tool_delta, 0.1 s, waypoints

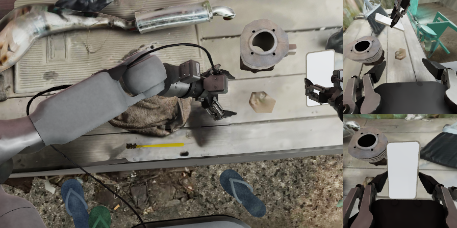R 399 1001 320, -7 76 65, 100 0 10, 81. L 166 994 270, 75 66 2, 2 0 -100, 93. Camera 1119, 0 98 22, 100 0 0

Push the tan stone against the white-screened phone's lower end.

R500500501500500499459 L493504450500499500506
